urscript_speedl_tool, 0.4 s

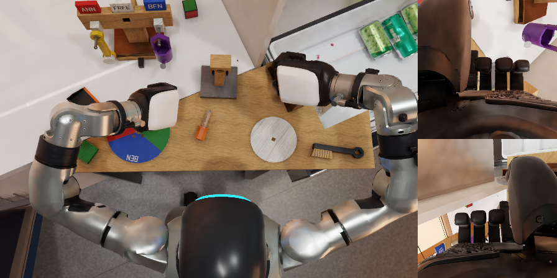R 199 731 279, 9 96 27, -99 13 -11, 40, tips -65 73 187, -70 130 193, -56 85 122, -74 95 116, -93 101 109. L -143 786 217, -22 94 27, -97 -23 0, 51, tips -25 -60 199, -26 -132 205, -29 -83 134, -49 -87 131, -70 -93 128. Camera 878, 0 98 18, 100 0 0

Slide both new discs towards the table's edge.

speedl(in_tool([0.046, 0.016, 0.011, 0.19, 0.37, 0.22]), a=5) # right
rq_move(121) # right
set_thumb([-0.001, -0.005, 0.001]) # right
set_index([0.000, 0.004, 0.001]) # right
set_middle([0.000, 0.000, 0.000]) # right
set_ring([0.000, 0.000, 0.000]) # right
set_little([0.000, 0.000, 0.000]) # right
speedl(in_tool([-0.057, 0.072, 0.064, -0.22, 0.31, -0.08]), a=5) # left
rq_move(98) # left
set_thumb([0.000, 0.000, 0.000]) # left
set_index([0.000, 0.000, 0.000]) # left
set_middle([0.000, 0.000, 0.000]) # left
set_ring([0.000, 0.000, 0.000]) # left
set_little([0.000, 0.000, 0.000]) # left
